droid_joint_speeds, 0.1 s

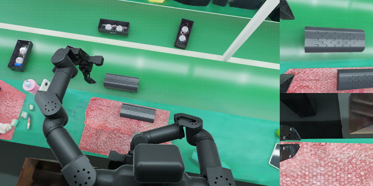R joints -60 -2 102 -107 -129 64 -76, 107 90 52, 0 8 -100, 100 -9 -1, 9. L joints -82 44 -90 -47 17 -5 -78, 564 344 167, -2 -33 -94, -100 6 0, 108. Camera 61 56 1315, 34 2 -94, 10 -99 1

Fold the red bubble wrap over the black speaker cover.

[-0.51, -0.05, -0.23, -0.21, -0.76, 0.01, -0.23, 1.00, 0.00, 0.00, 0.00, 0.00, 0.00, 0.00, 0.00, 0.00]
